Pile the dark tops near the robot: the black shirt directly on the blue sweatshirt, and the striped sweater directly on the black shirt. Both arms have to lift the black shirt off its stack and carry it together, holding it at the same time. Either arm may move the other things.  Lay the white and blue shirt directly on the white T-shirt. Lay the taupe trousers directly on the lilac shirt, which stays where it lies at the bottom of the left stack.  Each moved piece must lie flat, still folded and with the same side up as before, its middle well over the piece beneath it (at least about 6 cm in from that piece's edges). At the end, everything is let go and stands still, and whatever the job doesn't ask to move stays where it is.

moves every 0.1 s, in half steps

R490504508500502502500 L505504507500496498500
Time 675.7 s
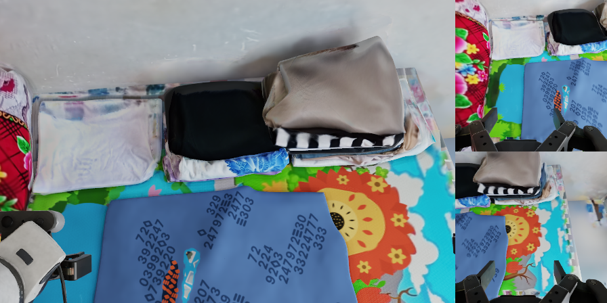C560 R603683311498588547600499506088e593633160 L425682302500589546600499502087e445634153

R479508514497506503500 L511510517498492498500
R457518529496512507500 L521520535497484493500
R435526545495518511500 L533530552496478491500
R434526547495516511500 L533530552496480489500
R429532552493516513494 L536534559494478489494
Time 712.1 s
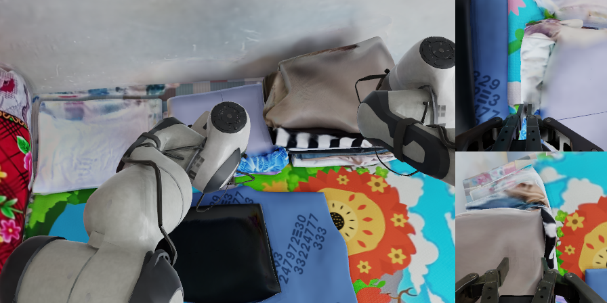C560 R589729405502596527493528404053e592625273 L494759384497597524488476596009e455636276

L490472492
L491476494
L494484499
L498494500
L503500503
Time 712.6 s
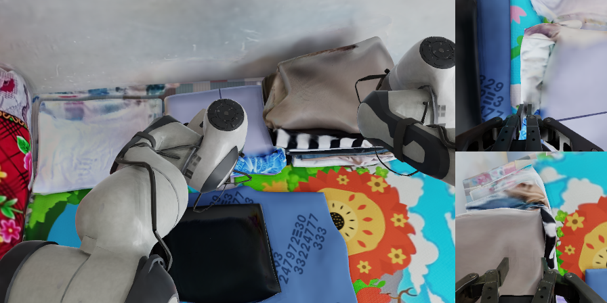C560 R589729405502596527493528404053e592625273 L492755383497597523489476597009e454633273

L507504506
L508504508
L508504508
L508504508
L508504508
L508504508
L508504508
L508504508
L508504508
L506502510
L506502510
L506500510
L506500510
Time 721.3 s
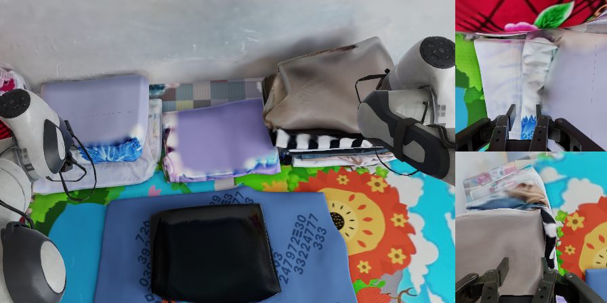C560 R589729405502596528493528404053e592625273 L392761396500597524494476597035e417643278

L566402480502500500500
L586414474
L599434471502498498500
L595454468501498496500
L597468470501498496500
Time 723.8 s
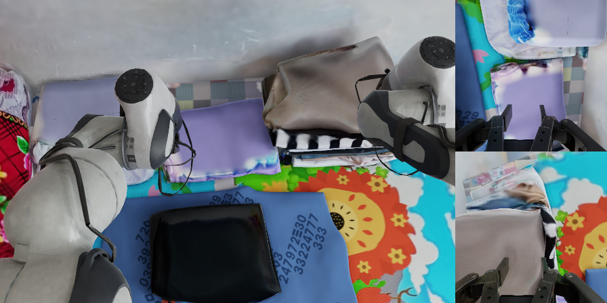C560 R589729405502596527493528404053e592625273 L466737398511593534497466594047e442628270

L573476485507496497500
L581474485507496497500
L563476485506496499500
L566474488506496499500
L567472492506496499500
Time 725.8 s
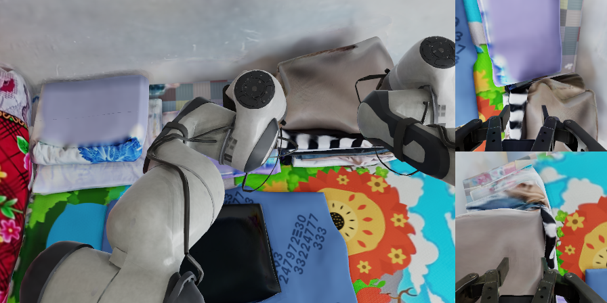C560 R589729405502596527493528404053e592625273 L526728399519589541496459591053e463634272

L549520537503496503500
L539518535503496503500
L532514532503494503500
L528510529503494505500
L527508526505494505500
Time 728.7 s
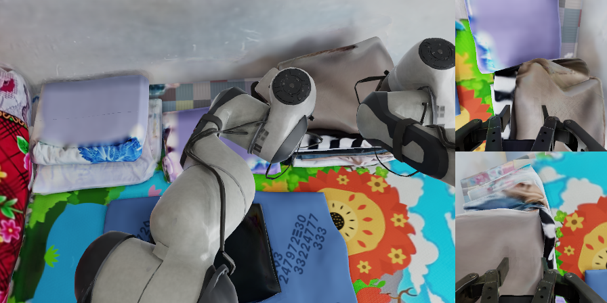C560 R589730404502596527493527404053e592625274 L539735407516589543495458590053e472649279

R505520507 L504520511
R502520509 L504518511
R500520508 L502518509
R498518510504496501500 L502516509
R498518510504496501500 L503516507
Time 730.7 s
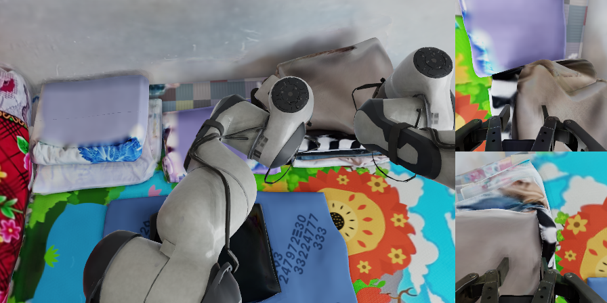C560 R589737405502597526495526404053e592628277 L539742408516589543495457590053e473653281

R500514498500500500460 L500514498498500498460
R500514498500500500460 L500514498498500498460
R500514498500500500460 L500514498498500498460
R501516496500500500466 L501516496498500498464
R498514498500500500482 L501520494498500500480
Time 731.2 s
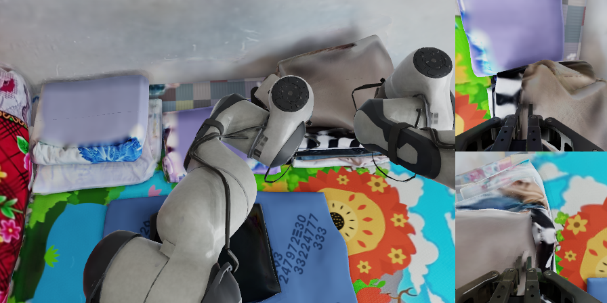C560 R589738405502597526495526404010e592628277 L539742409516589544495457590012e473653281

R498510498500500500490 L501520494498500500487
R500510498500500500491 L501518494498500500489
R500508498500500500491 L501518494498500500489
R498508498 L501516494498500498489
R498508498 L501516494
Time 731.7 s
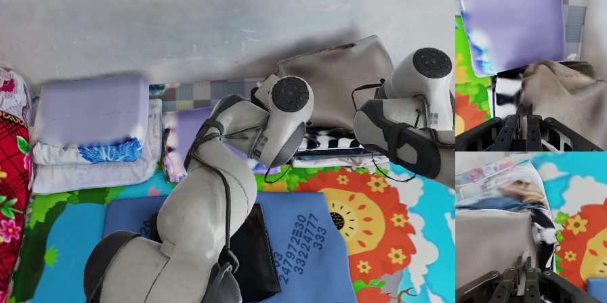C560 R589738405502597526495526404010e592628277 L539742409516589543495457590011e473653281

R498508498 L501516496
R498508498 L501516496
R498508498 L501516496
R498502498 L501510496
R498496498 L501504496
R498486498 L501494496
R498478498 L501486496
R499462496 L500470492
R499448494 L500456490
R498430489 L501438488
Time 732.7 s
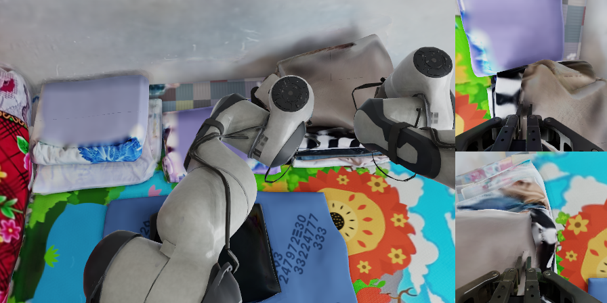C560 R590737406502596526495526404010e592628277 L539742409516589544495457590010e473653281

R500412484 L500420484
R500420484 L500428484
R498434481 L500442484
R498454481 L499460485
R498468481 L501472486
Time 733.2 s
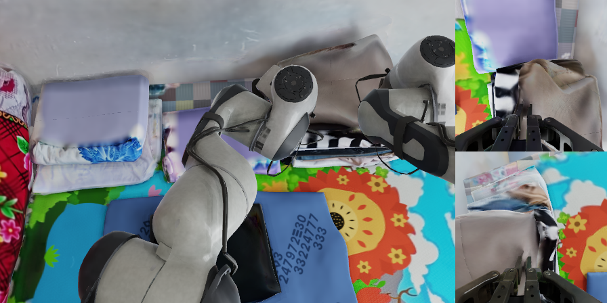C560 R590730406502596527495527404010e592626275 L539734408516589544495457590010e473649279

R498474481 L499480487
R498474483 L499486487
R497474485 L498490489
R497478487 L499494494
R498486491
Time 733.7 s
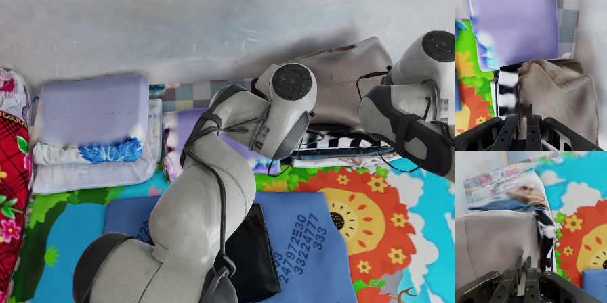C560 R590726404503597526495526404010e592625273 L539731406517589543494458590010e472647278

R499498494
R499506496 L501504504
R498508498 L501504504
R500504500 L503504507
L503502507
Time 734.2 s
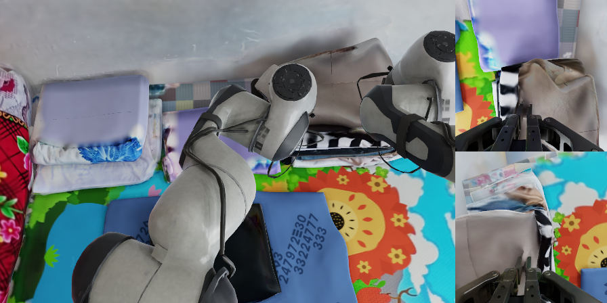C560 R590726403502597525494525403010e592624272 L539732406517589542495458591010e472646277

L502500509
L502500509
R498490502504500501491 L500490508
R496478501506500499491 L499478506504498499490
R490452498508498500491 L493452505510498500490
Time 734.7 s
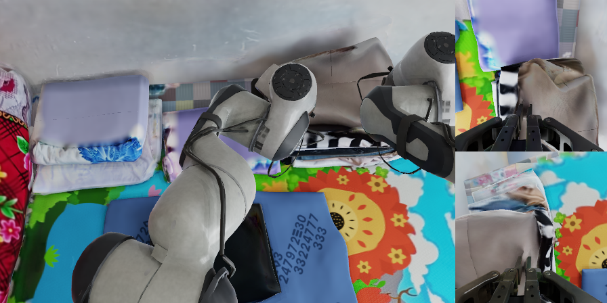C560 R590726404502596527495527404010e591623271 L539731406517589543495458590010e472645277

R485426495512498501491 L489426502515498499490
R478394487516498500491 L481394494518498500490
R474374480519498498491 L476370487522496501490
R462364475521498498491 L465358480524496501490
R454362476523498499491 L456354478526496502490
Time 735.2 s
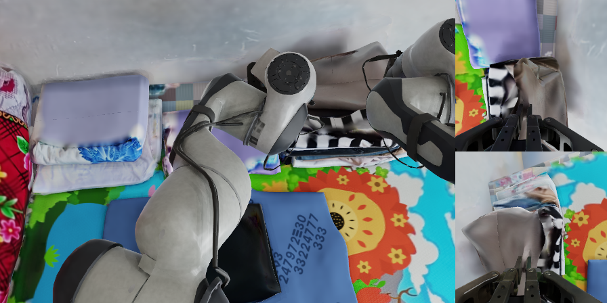C560 R586706405501592538496538408010e591617263 L536712407518583552494448585010e470637271

R441368479523498497491 L441360479528494502490
R430376484525498497491 L430366483530494503490
R418386490526498495491 L417374488531494501490
R409390494526500495491 L408380492529494500490
R398406498523500497491 L395396493527494500490
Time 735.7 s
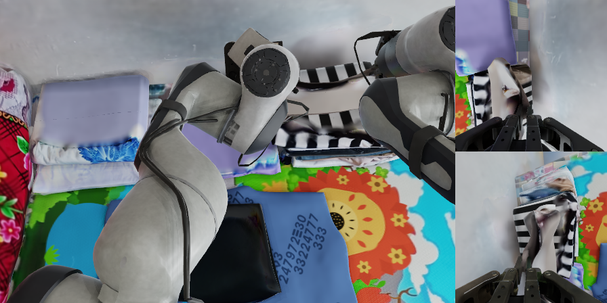C560 R573682404500585553499553415010e589612251 L523688407517573566492435575010e463624260

R389418500521500496491 L386406495525494499490
R387442502517500498491 L386430495520496500490
R390460505511500496491 L390448498518498502490
R398474506509500496491 L396462500514500501490
R399482511507500495491 L399472502512500501490
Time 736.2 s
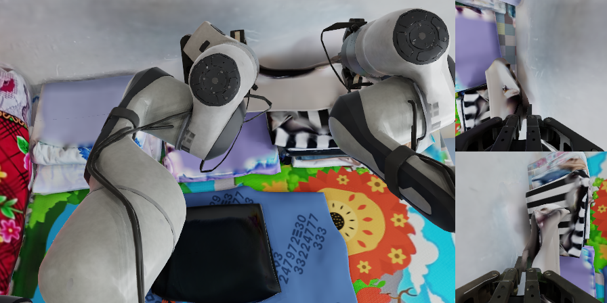C560 R554672403499579561499561421010e587611248 L503679407515567573491428569010e456617253

R400490515505502495491 L399478504510500500490
R400496519505502495491 L396482506508498500490
R423500522503502495491 L421484505508498500490
R425504526501502494491 L423488507509500498490
R424506530501504494491 L422490511509500498490
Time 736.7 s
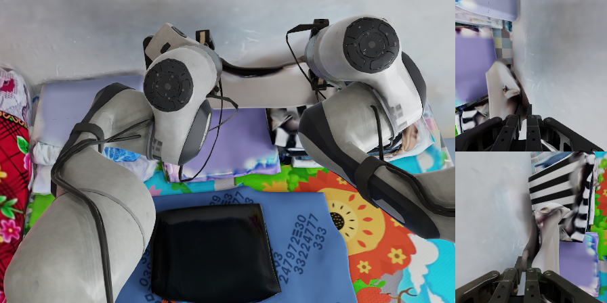C560 R539672403498578563500563422010e583612251 L489679407514565574491426567010e451615251

R415508534503504495491 L413490516509500498490
R409516543505504495491 L407496524508498500490
R408524554505504495491 L405504532508498500490
R416528557503504495491 L414508536508498500490
R426538568503506495491 L423516551511500498490
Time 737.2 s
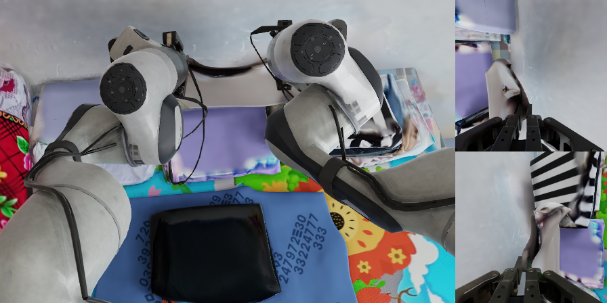C560 R521675406498577564501564423010e577617258 L471683410514564575490425566010e446616253

R435546580505506495491 L431526561511500498490
R440550585505506495491 L437530570511500498490
R445558590505508495491 L444538576508500500490
R451564592507508495491 L448542579508500500490
R459562583507508497491 L457538573508500500490
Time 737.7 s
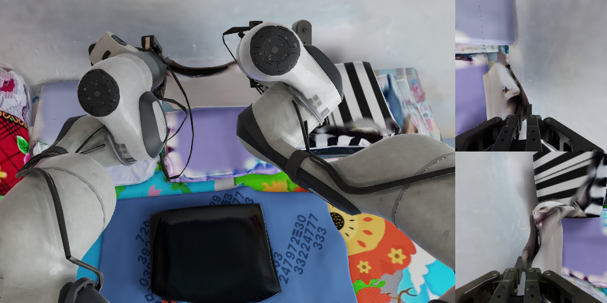C560 R509683415497576565503565424010e570625268 L459692418514563576489424564009e441621261

R466582570503510497491 L463550564508502500490
R472598561500510498491 L466562552506502499490
R479586551500508498491 L474552541
R487588532500508498491 L483554523502502500490
R497588516498508498491 L490554506500502500490
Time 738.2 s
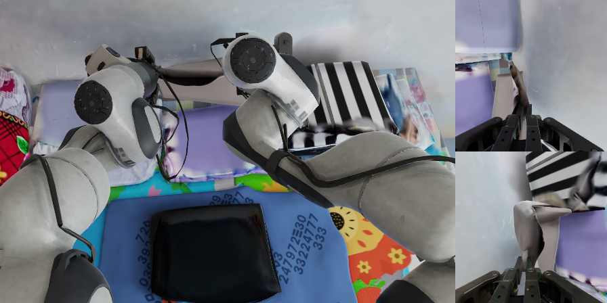C560 R503698419498578563502563422010e565634275 L453706423514564576490425565009e437627269

R504568511501508496491 L500536502
R508564490499508496491 L505534479500502500490
R513566470497506497491 L509534459496502499490
R515558469497506497491 L510526455
R517558451495506497491 L511526441494502499490
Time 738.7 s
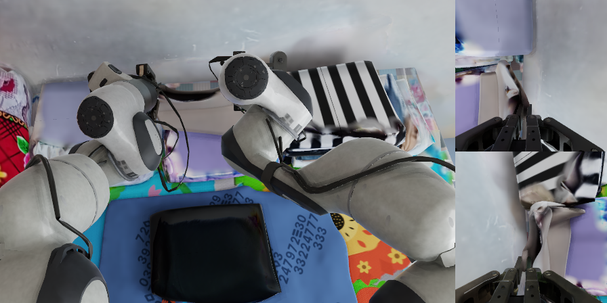C560 R502708415499580560501560420010e564634275 L453717418514566573489427568009e435629270

R516558436490506498491 L512528429492504500490
R515552432490506498491 L510522426491504502490
R515554423488506497491 L510524418489504502490
R516558419486506499491 L511528414487504501490
R514556425488506499491 L509524420489504502490
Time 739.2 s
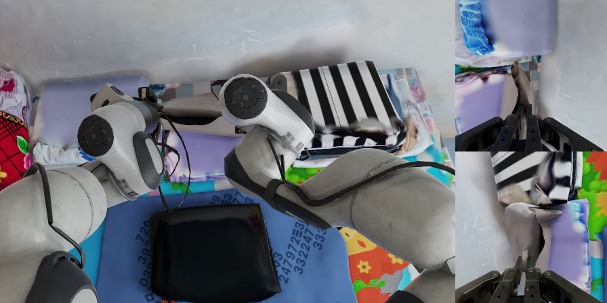C560 R503718404500584554501554416010e565631272 L454727407516572568490433574009e433626268

R515562423485506501491 L509532420487504501490
R513568423484508500491 L507538422487504503490
R511564431484508500491 L505534429487502503490
R509570432483508502491 L503540431485502503490
R506572434483508504491 L503544433485502503490
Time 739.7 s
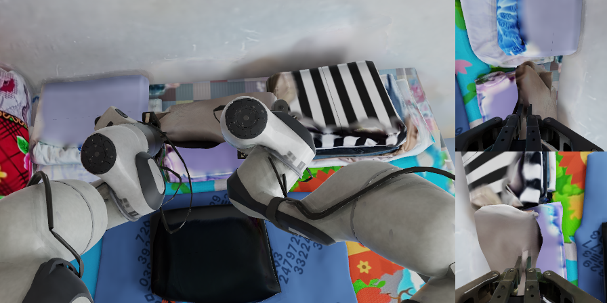C560 R505728393502588547501547412010e565628270 L455736396516577561491439579009e433625265

R505566442485508505491 L501538441487502503490
R504572444483508504491 L500544445485502505490
R503578447482508506491 L499548447485502505490
R503568460484508507491 L499536459487502505490
R502574472486506509491 L497538469489500506490
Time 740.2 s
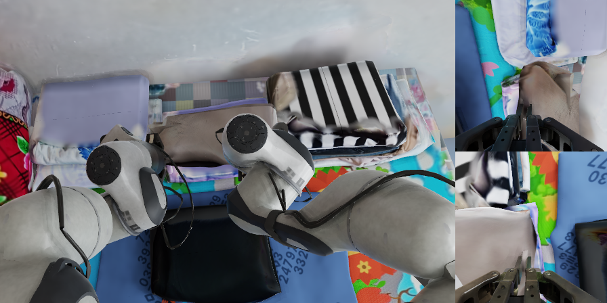C560 R506741381502593537499537407010e565628269 L456749385516584552494448585009e435625266

R500578482485506511491 L495540476488498508490
R499570494488504510491 L495530487490498506490
R499570504490504510491 L495532495490496506490
R500568510490504508491 L496528501493496505490
R499566514492506508491 L494526507493496505490
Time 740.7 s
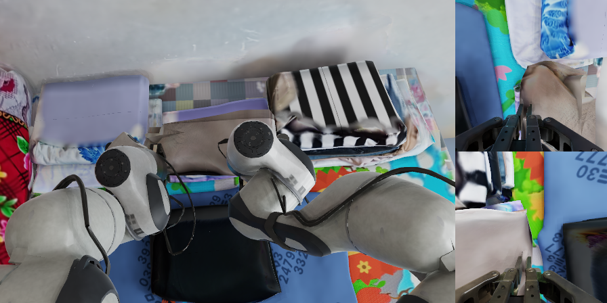C560 R506749378499595531498531405010e565630271 L456755381513587547497453588009e439626267

R500560518492506508491 L495520511495496503490
R499556522494506509491 L495514515495496503490
R499552524494506509491 L494510517
R498548526494508509491 L494506517497496503490
R496548526494508507491 L492506519
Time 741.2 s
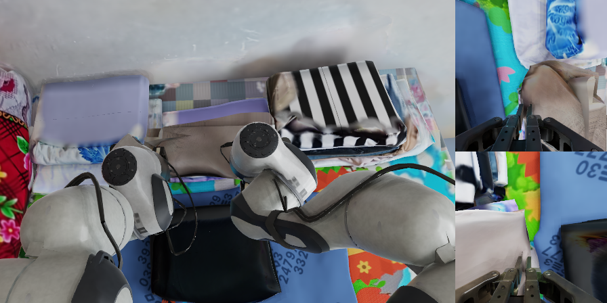C560 R506754377496596528497528404009e566632274 L456760381511589544499456590009e442628270

R496544526494508507491 L492502519
R496546528494508507491 L492504519498496502490
R496546528494506507491 L492504519496496501490
R496542528496506507527 L492500517498496502526
R496538526497506505527 L492496517498494502526
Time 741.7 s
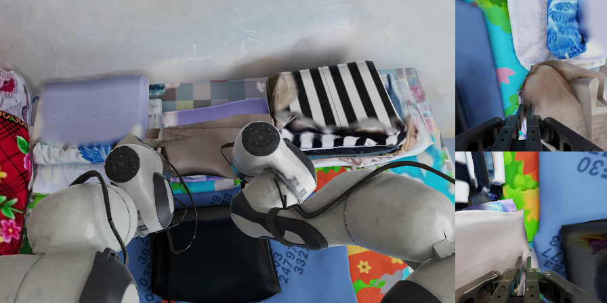C560 R507757378495596527497526404015e566633276 L456762382510590543499457590014e443629271

R497536524497508505527 L493494515500494502526
R492528525499506506515 L496496509500498502516
R486518526501506506500 L503500503
R486514528501506506500 L504502501
R486512526501504506500 L504502501
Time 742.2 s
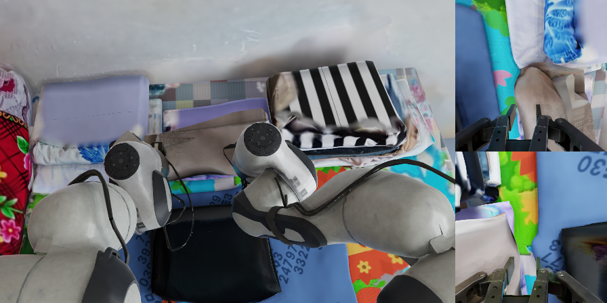C560 R507760379495597525495525403036e566635277 L455761383509590543497457590035e444629271

R487508522501504504500 L504502501
R489506514
R492500507
R496496499
R501492496
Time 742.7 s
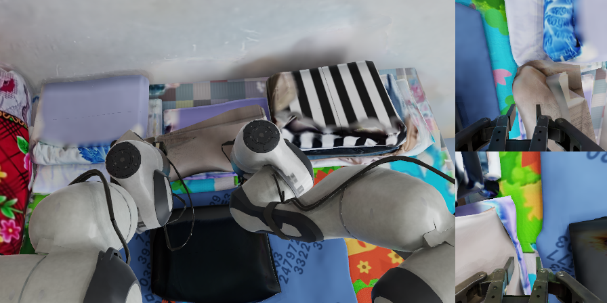C560 R505762381493596526493525403036e566638280 L456761383509590543498457590035e444629271

R503492495
R505492495
R505494495
R505494495
R505494495
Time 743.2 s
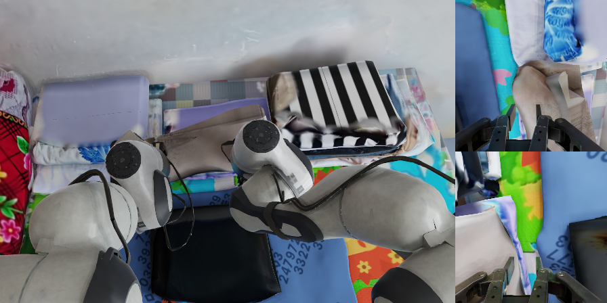C560 R505762381493596526493525403036e566638280 L456761383509590543498457590035e444629271

R505494495
R505494495
R505496495
R508498493
R508500493
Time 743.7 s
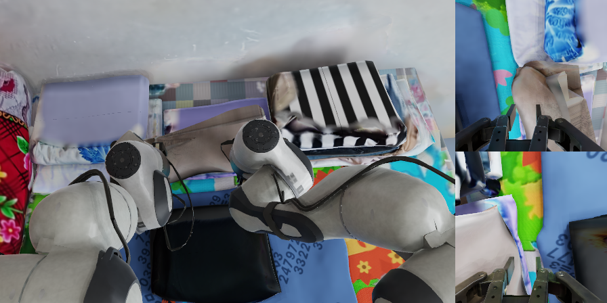C560 R505761381493596526493525404036e566638280 L455761383509590543498457590035e444629271

R509500496
R507500497
hold
hold
hold
